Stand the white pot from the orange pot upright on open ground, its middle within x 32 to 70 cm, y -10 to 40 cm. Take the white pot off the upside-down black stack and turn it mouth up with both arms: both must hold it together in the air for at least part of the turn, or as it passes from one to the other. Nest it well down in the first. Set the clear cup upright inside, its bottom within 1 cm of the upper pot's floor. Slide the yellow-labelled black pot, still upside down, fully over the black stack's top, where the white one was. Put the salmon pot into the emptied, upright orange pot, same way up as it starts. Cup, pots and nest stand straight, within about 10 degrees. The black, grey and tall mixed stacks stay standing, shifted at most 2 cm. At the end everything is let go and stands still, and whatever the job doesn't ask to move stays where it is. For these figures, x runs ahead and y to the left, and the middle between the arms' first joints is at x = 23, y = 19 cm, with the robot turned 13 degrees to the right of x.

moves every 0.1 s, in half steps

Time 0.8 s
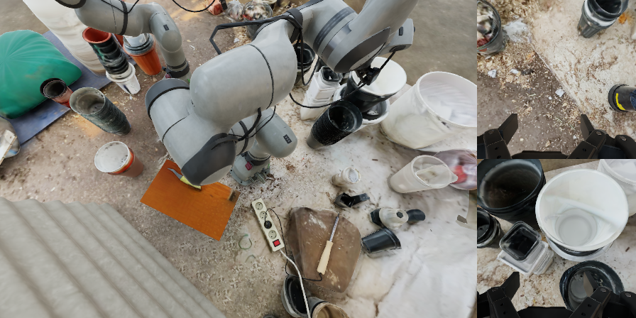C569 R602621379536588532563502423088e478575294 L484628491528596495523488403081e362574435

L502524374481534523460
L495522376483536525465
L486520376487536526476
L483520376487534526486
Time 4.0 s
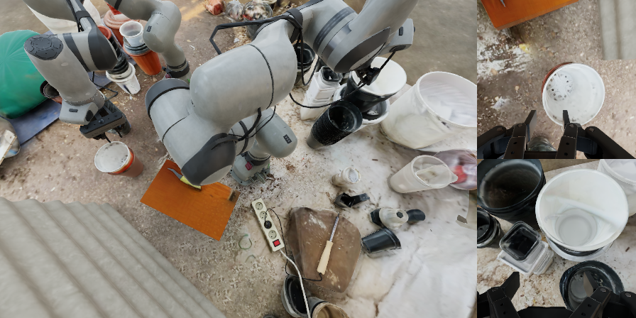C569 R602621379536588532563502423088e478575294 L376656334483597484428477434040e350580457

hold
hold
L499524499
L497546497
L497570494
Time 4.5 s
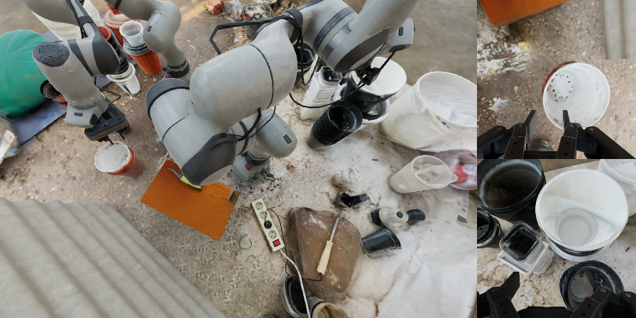C569 R602621379536588532563502423088e478575294 L375662334483597484429477434040e350580457

L498572493
L500564494
L500554494
L500544497
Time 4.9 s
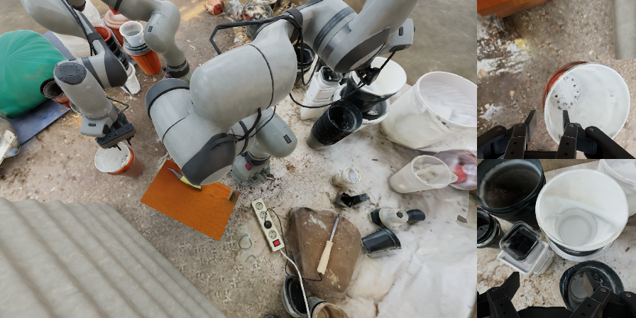C569 R602621379536588532563502423088e478575294 L375674333483597484429477434040e348583454

L501542499
L501526499500500500460
L501508496500500500460
L501498496500500500463
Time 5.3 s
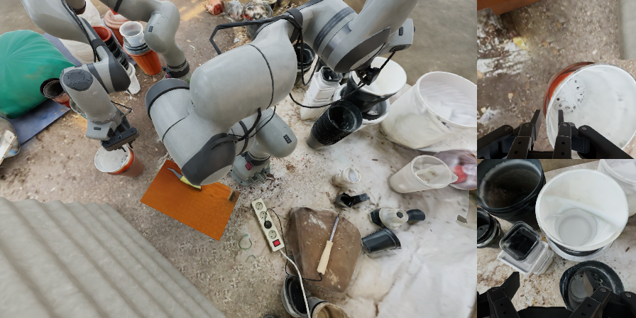C569 R602621379536588532563502423088e478575294 L375678333483597484429477434022e348584452

L500500500500500500474
L500502503500500500484
L500502500500500500494
L500480500500500500495
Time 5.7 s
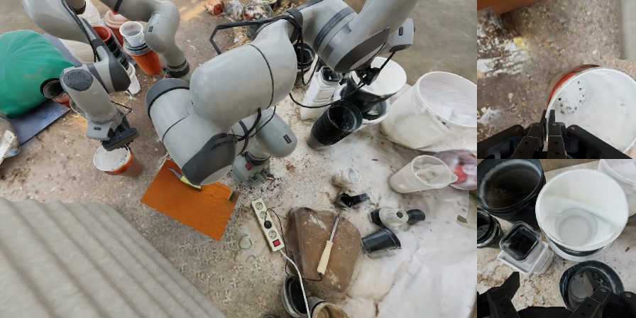C569 R602621379536588532563502423088e478575294 L375678333483597484429476434005e348584453

L500460500500500500495
L499434501500500500495
L497426503
L500416503
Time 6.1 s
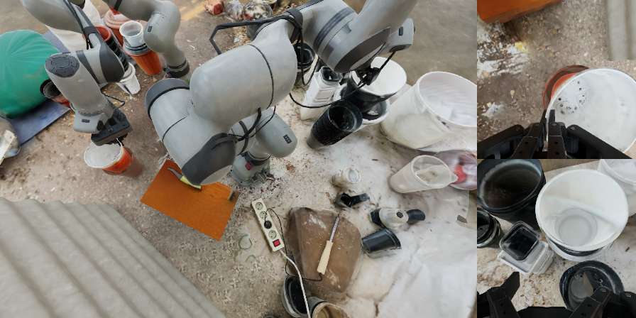C569 R602621379536588532563502423088e478575294 L375667332483597483429476434005e349581455

L502412504
L500428503
L499448504
L500478503
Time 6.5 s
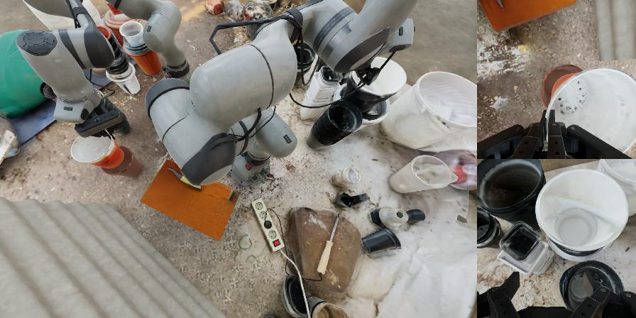C569 R602621379536588532563502423088e478575294 L375652333483597483429476434005e352578458

L500492503
hold
hold
R475502515500488500500 L518488519
R449502532500476500500 L536476538
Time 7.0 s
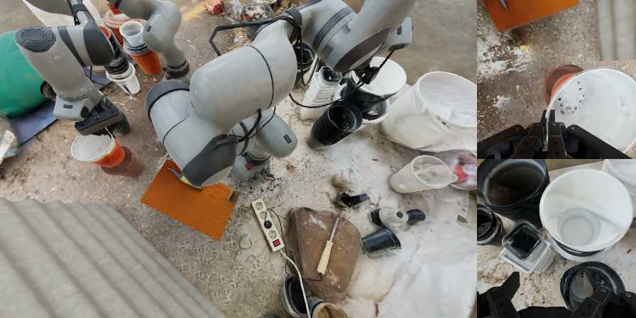C569 R600621381534588534568502426088e479576292 L377650335483597484429477434005e352578459

R414506552501464501500 L562472568
R399508557500456500500 L577478585
R391512560499452501500 L587486594
R389510558499452501500 L587486594
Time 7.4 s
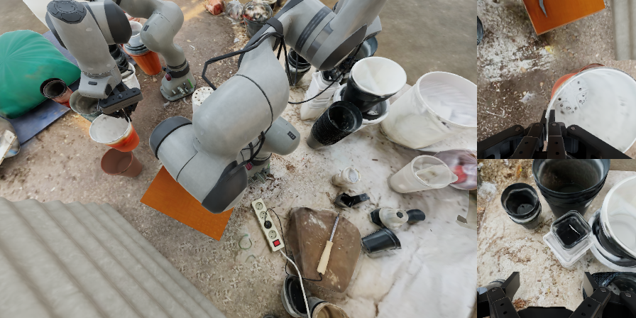C569 R579623393521588542588502453088e483584279 L394646352483597484429476434005e353577469

R390510554499452501500 L587488594
R390510551499452501500 L589490595
R391508544499452501500 L589494595
R393506543499452501500 L587496594
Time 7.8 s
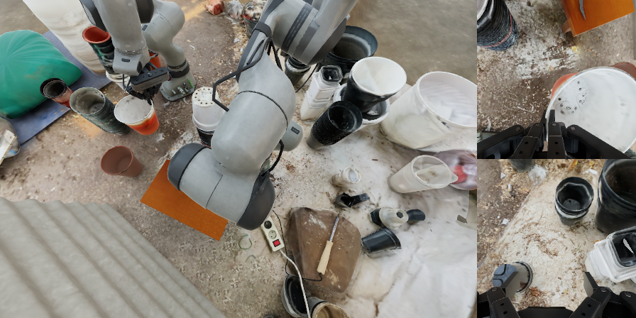C569 R556624403504589546599502488088e495586270 L413644371483597484429476434005e353579477

R394504533496452502500 L587498594
R394504527494452500500 L587498594
R395500517494452500500 L589500595
R396498507494452500500 L589502595
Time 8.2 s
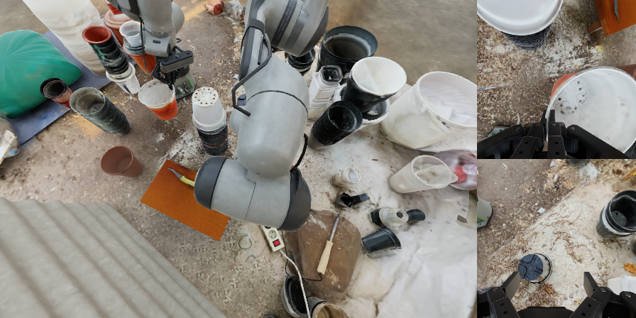C569 R533625407488590541597502524088e509584266 L432645391483597484429476434005e352579478

R397494484491452498500 L587506594
R400490473490452496500 L589508593
R402482450488454495500 L589514593
R404480433487454493500 L590518591
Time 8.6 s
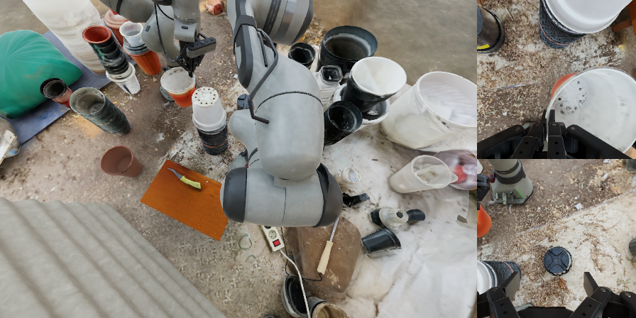C569 R512623400479594528582502557088e522584264 L450647410483597484429476434005e355576472

R413474412484458488500 L587526591
R419472401484460485500 L586528593e542452449
R435472397482462478500 L583534593e552448450
R446474396482464475500 L580538593
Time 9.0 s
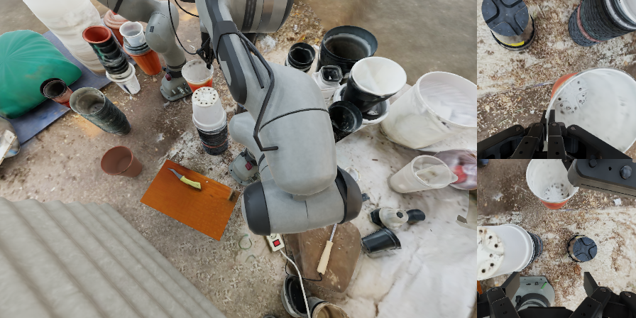C569 R496618379486598510561501579088e531587263 L468654430483597484429476434005e364566463

R455476396485464475500 L576540594
R455478396488462478500 L576540597
R461484415492470485500 L576538600
R470488438495480490500 L576538597
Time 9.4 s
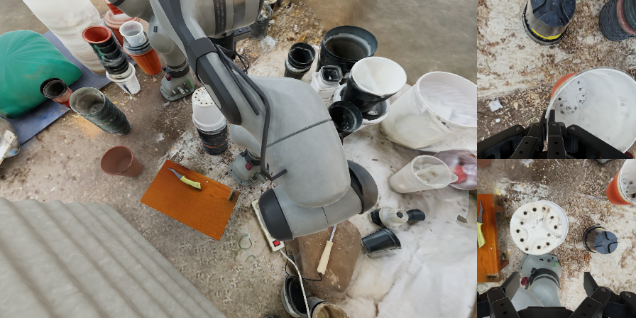C569 R488614359499600501540500592088e538588263 L483663450483597483429476434005e383555459

R488496472497492494500 L576538597500498500496
R495500493 L576538597
L575542599
L575544596
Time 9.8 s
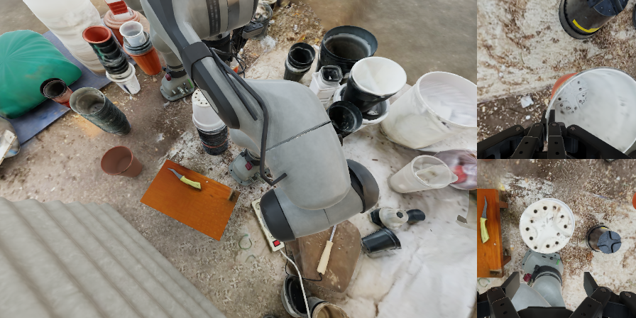C569 R487613357501600500538500592088e539588263 L499672471483597483430476433005e406548461

L564546584
L555546570
L534542542
L521540525
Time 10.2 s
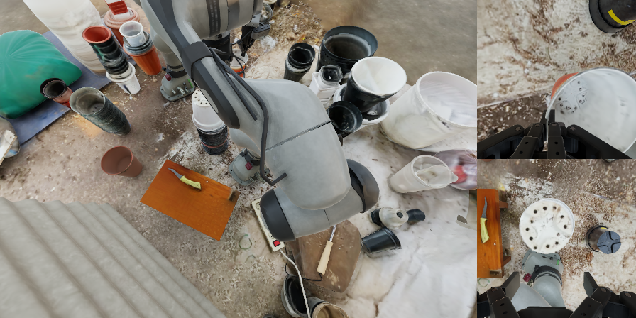C569 R487613357500600500538500592088e539588263 L508682483483597483430476433005e425548466

L506540508
L504540504
L501542501
L503540500
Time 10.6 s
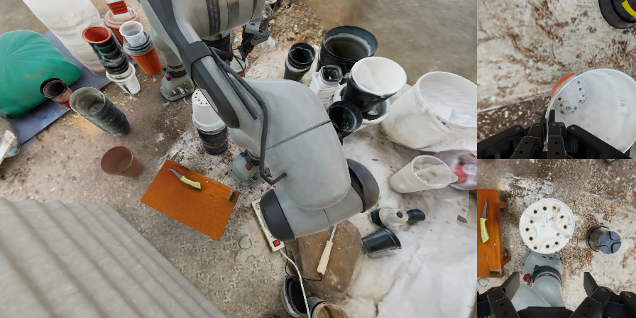C569 R487613357500600500538500592088e539588264 L509691484483597484430476433005e432549467

L501522499
L503504500
L503494500
hold
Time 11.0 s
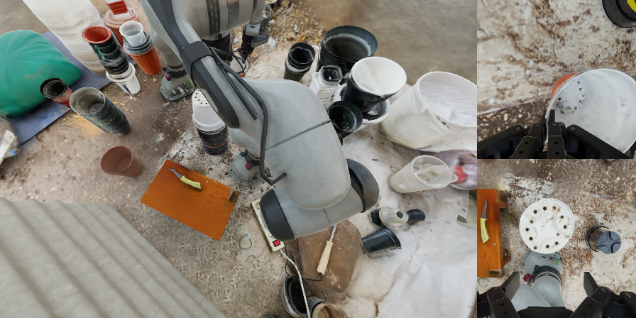C569 R487613357500600500538500592088e539588264 L509693484483597484429476433005e434549467

hold
hold
R494522497500498500500 L500498500500500500526
R487546496 L500498500500500500526
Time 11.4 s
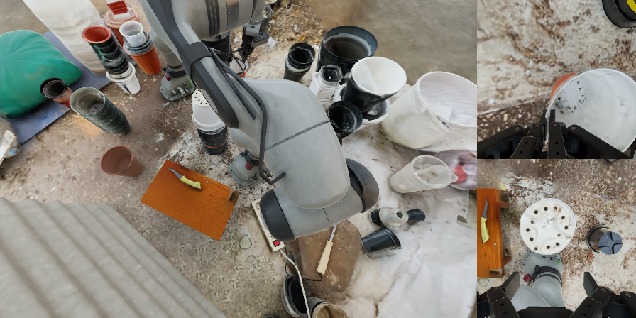C569 R486616357501600499537501593088e539588263 L509693484483597483430476433011e434549467

R483568495501498501500 L500498500500500500524
R484570494501496501500 L500498500500500500514
R484554494 L503476506
R484540496 L507454510
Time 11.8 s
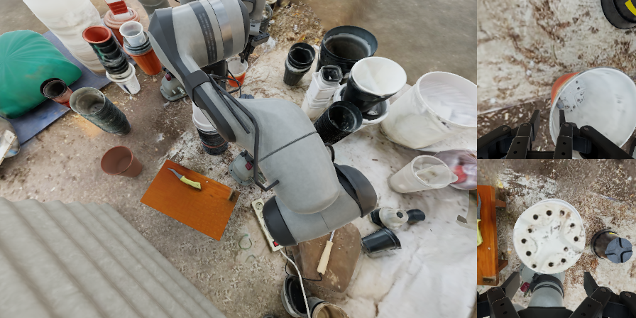C569 R483628356500600499535501594088e540592261 L510690484483597483430476433030e432549467

R482520502 L509434511
R482512505 L506434508
R480504506 L503428506
R480502506 L502416504
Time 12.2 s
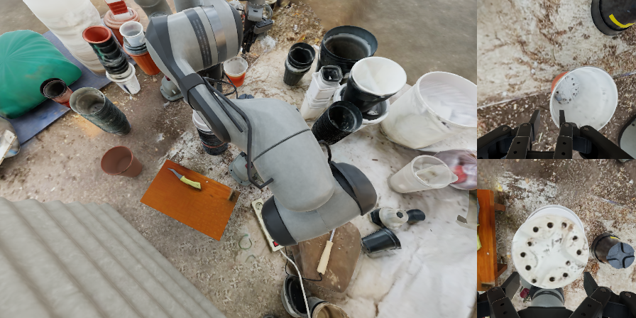C569 R479630357500600500535500594088e540591262 L511675486483597483429476433030e424548466

R487500505500500500485 L499426501
R494500500500500500485 L499444501
R497502500501500501486 L499480501
L500496503
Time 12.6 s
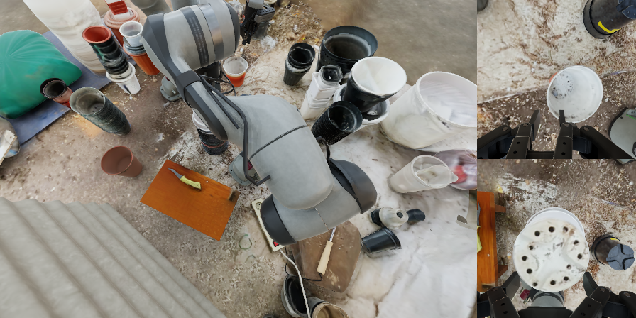C569 R478630358500600499535501594088e539590262 L511665486483597483429476433030e418547464

R497476500 L499504501
R497452500
R501412499
R504396501
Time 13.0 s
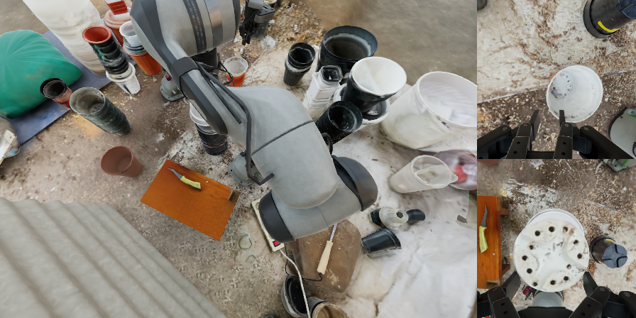C569 R477618358499600501535500594087e537587264 L511665486483597483430476433030e418547464

R504384501
R504384498
R506406497
R506430497
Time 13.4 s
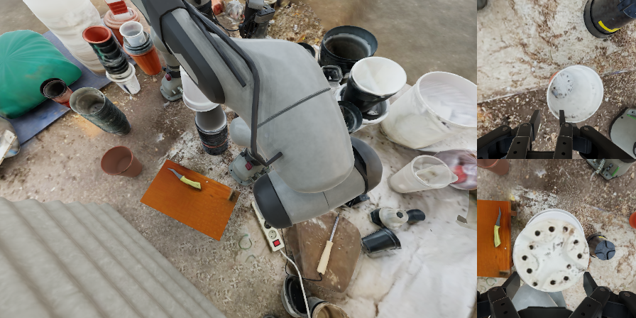C569 R477597358499600500535500594087e534578270 L511665486483597483430476433030e418547464

R503470500
R503490500
R504502498
R504500498
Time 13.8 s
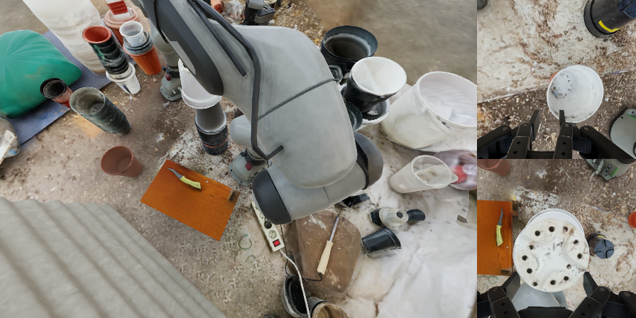C569 R477594358499600500535500594087e534576271 L511665486483597483430476433030e418547464

R504500498
hold
hold
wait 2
R515492519500504508490 L499474501493500493500
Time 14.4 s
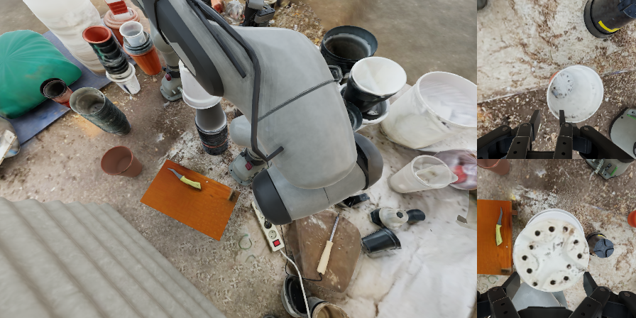C569 R478594358499600500536500593087e534576271 L511665486484597483429476433030e417547464

R533482538499510518490 L496448504484500485500
R555480567498516531490 L492422506472500474510
R563486582500520535490 L489418506468500470510
R563496594504520539490 L493428505463500469508
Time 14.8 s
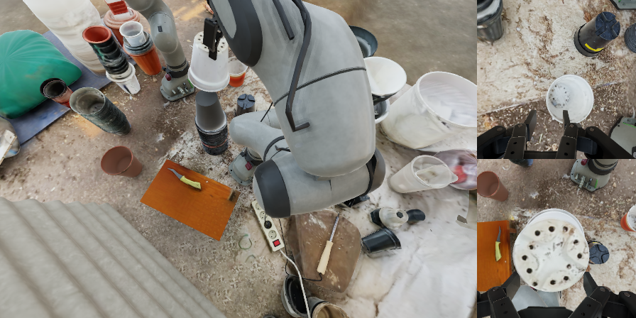C569 R489591372477597502547509588087e535576272 L510650488502594465426478437040e405548464

R558500594506520541490 L494432503463500469500
R551508598506520544490 L499436504463500469500
R548514601507520542490 L500434506465500468500
R543522607510520542490 L502430510463500466500
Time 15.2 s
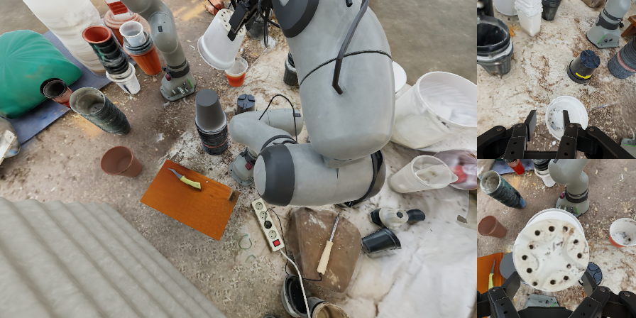C569 R501592393449585513555521581087e536574274 L510636490522579443421480442040e397549466

R539526609512518541490 L503426514463500466500
R536532612513518542490 L505424515465502468500
R536536615515516543490 L509426517465502468500
R537536610517516543490 L511434518465500468500
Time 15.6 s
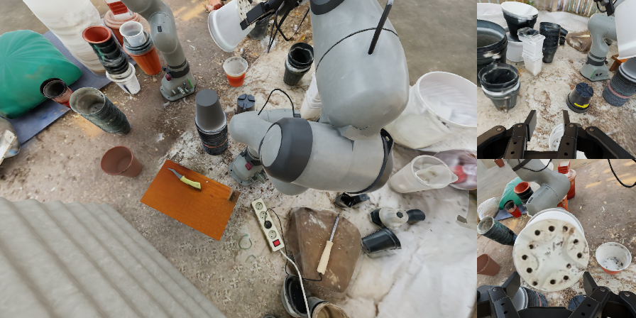C569 R509599416429564528558531575087e539569280 L511621493539554426417485446040e396550470

R538534606519514542490 L509442517465500468500
R538528600519516539490 L509446514465500468500
R539528596519518539490 L509448514465502468500
R536520582520522535490 L508452515467500467500
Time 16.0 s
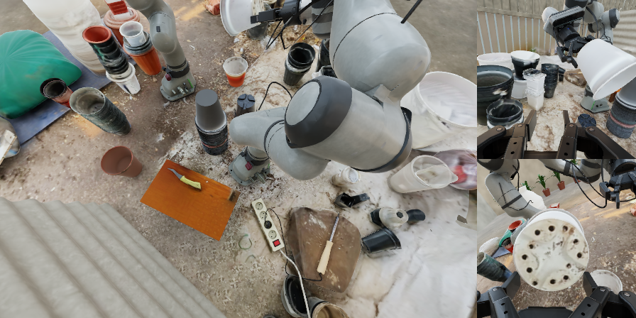C569 R517606436419537545558538573087e548564290 L513610496548524416415492449040e401549475

R534518572520524532490 L508454515467500467500
R531512561519524526490 L506462511473500473500
R531512555518524522490 L505472510478502480500
R528510550516522521490 L506484505490500491500
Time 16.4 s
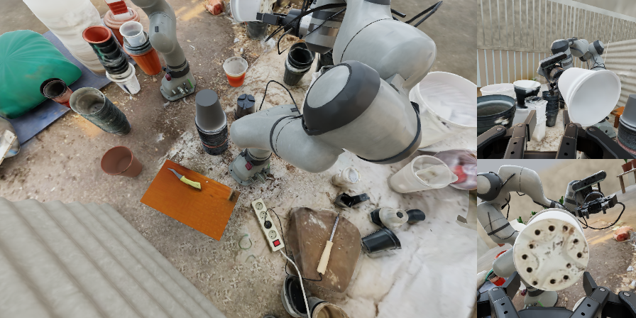C569 R524608448423515562562540567087e556564295 L514604498550501414414496450040e409549478

R526508546518522519490 L500492503
R524508539515520516490 L499494499
R521508533513518512490 L499496499
R512502519507510507490
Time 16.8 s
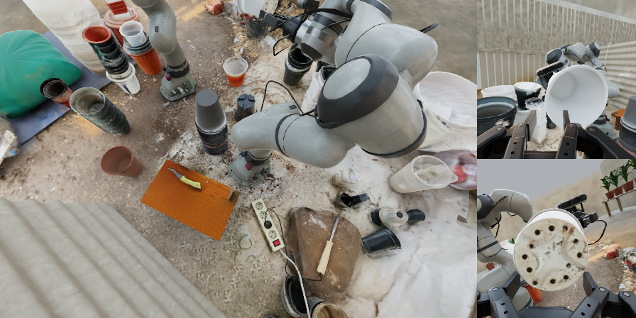C569 R528610454431500572566540563087e562565298 L514603499551500414414497449040e409549478

R506502508
hold
R504500504
R503500503
R503500503
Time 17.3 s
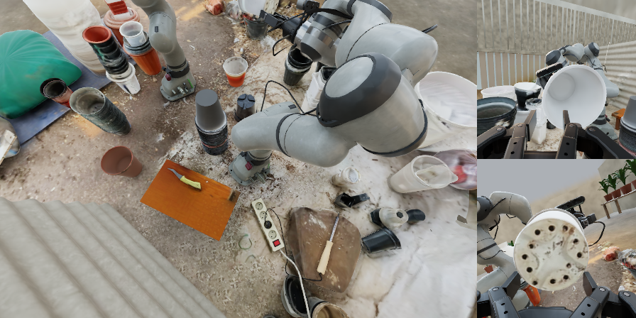C569 R528610455431500573566540563087e562565299 L514603499551500414414497449040e409549478

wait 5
L514500485
L528500469
L543502456
L545502454
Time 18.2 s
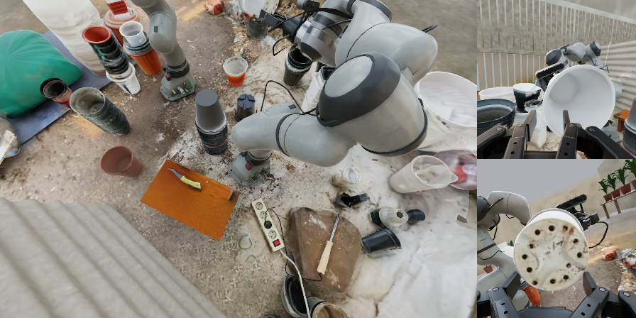C569 R528610455431500573567540563087e562565299 L520603492550500414414497450040e409549478

L537500463
L531500466
L526498472
L526500472
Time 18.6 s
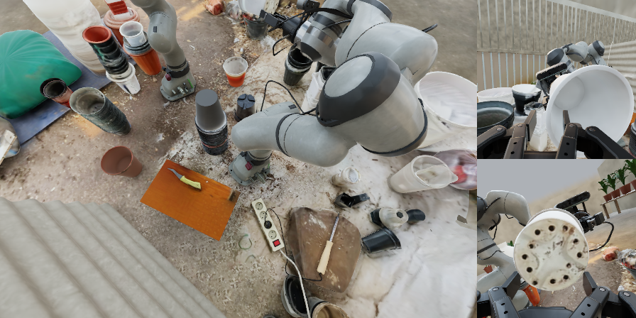C569 R528610455431500573567540563087e562565299 L526603486550500414414497450040e409549477

L515500484500498500460
L504500496500498500460
L496498502500500500463
L497498500500500500474
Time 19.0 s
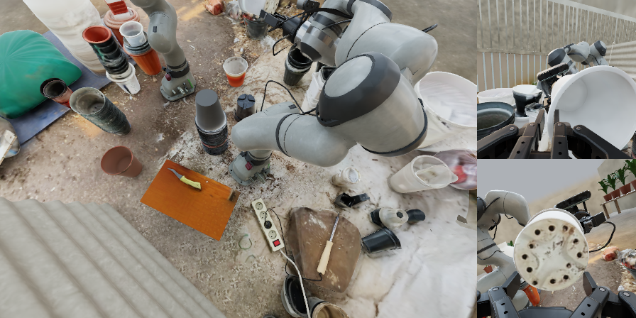C569 R528610455432500573567540563087e562565299 L528603484551499414414497449011e409549477

L499500499500500500484
L501500501500498500494
hold
hold
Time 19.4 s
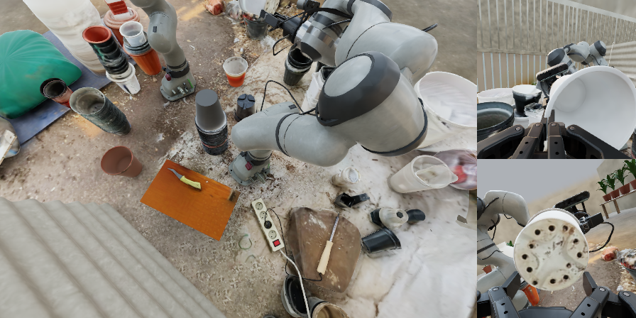C569 R528610455432500573567540562087e562565299 L528603484551499414414497449004e409549477

hold
hold
R499500499500500500514
hold
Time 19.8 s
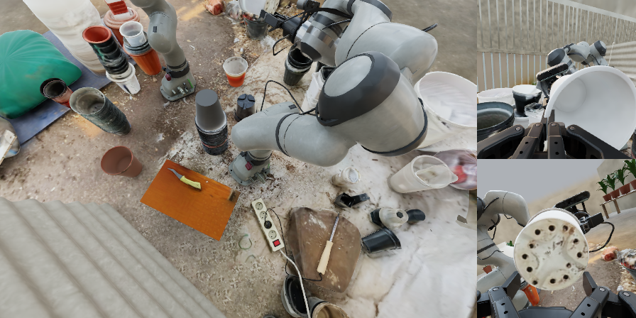C569 R528610455431500573567540563088e562565298 L528603484551499414414497449004e409549477

R506510484
R516524471
R538520453
R551512444
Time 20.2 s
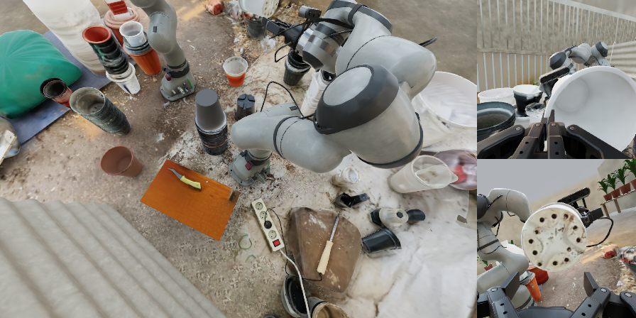C569 R532613448431500573566540563089e560567294 L528603485551499414414497449004e408549477

R550504451496496496500 L491518498509500508497
R537508463493492493500 L486534498518500516497
R524510476487484485500 L479546499528498526497
R523512481484478482500 L474552498532496530497
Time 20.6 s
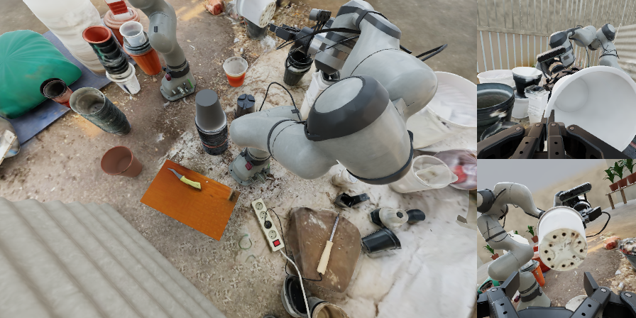C569 R537614441427506568564540566089e556568288 L526610485551515415415494448004e404549475

R525512479481472477500 L474556498535494532497
R525514479481470474500 L477552498533494533497
R522518479480468471500 L480546501533496533497
R520518481482468470500 L482542499533496533497
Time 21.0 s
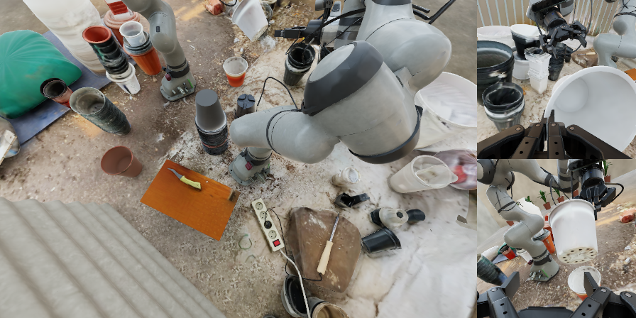C569 R540617435416532544554538575089e554561299 L521622485545550426420487442004e395550470

R522520479485468470500 L483538501533496533497
R522518476486466468500 L483536501534494534497
R523522472489466468500 L482538502533494535497
R523526472492466468500 L483536501533496535497
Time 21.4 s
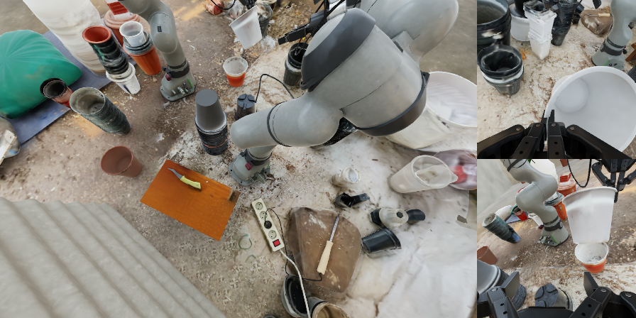C569 R542621429417552521543535583089e553557308 L518629484534573440425482436004e394550465

R521534468496466469500 L480540504531496534497
R521538465497466468500 L483542506533496535497
R515548463500466465500 L480550506533496535497
R510556460500466465500 L478552507533496535497
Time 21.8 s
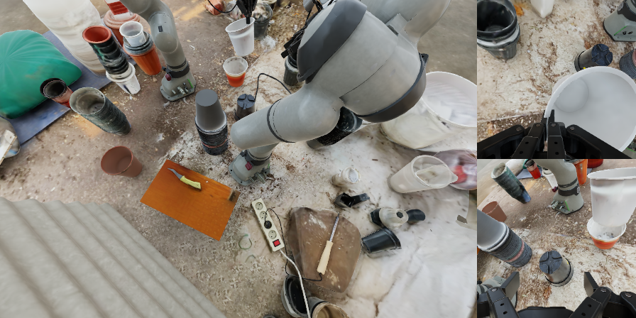C569 R545631419431573496524528593089e552555313 L513640485510592463433479429004e399549462

R500572456504468466500 L473560505531496534497
R495580458508470464500 L469566504528496534497
R484586464511470464500 L473560503524496527497
R476586473511470464500 L480548504519498520497
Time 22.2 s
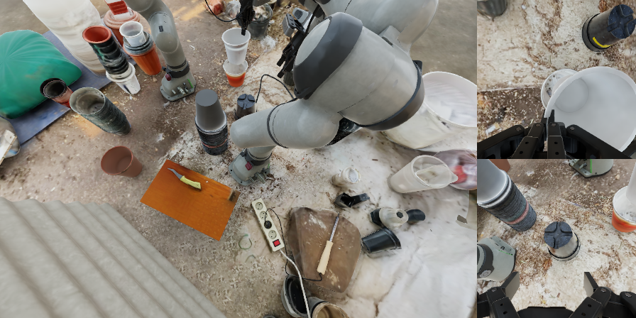C569 R543648410454588485507520598089e550556308 L507653485489598481439478424004e406548460

R468582490514468467500 L490522505510498509497
R466576499517468467500 L496506504
R464566510517468470500 L500496506
R461564516519468471500
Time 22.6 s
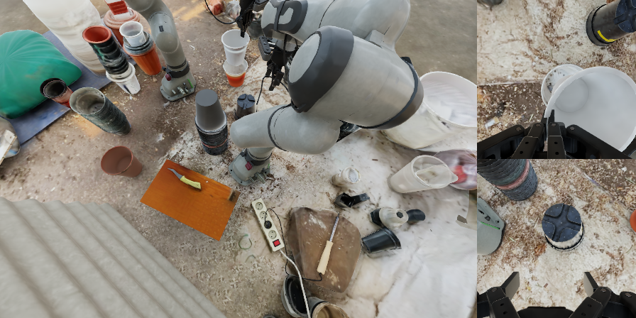C569 R535663409480597487485510598089e548556306 L506655486487598483441479422004e408548460

R457558526522468474500
R460556529522468474500
R466544528519474479500
R471532525516480485500
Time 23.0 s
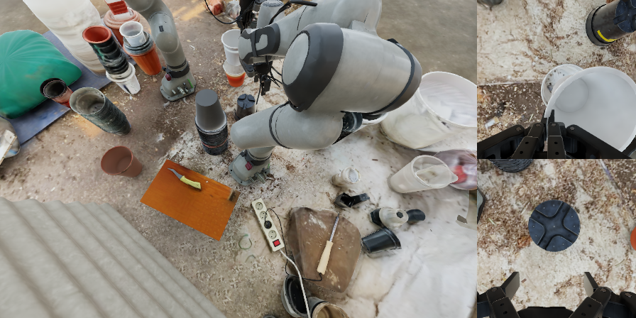C569 R526674413498600497464502593089e546554309 L506654485487598483441479422004e408548460

R488514516508492494500
R498502509
R503496508
R502498507
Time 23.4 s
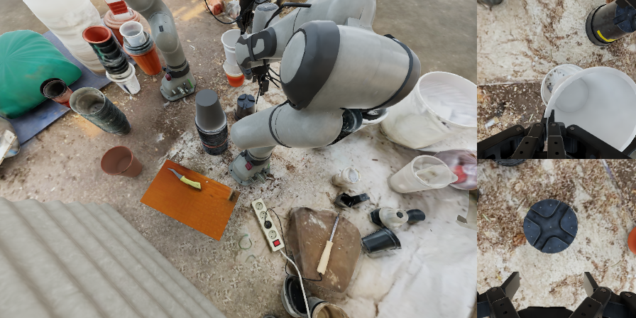C569 R526675414500600499463501593089e545554310 L506654485487598483441479422004e408548460

R500500506
R499498507
R500498506
hold
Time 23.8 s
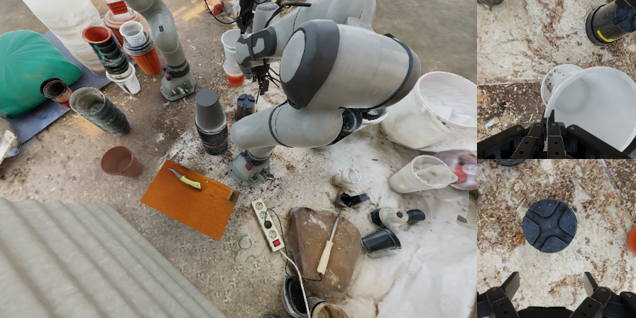C569 R526675415500600499463501593089e545554311 L506654485487598483440479422004e408548460

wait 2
R494526497500496500500 L500528500
R490550493500492500500 L499554501
R485570489500492500500 L501586501
R487568491503492500500 L504596501
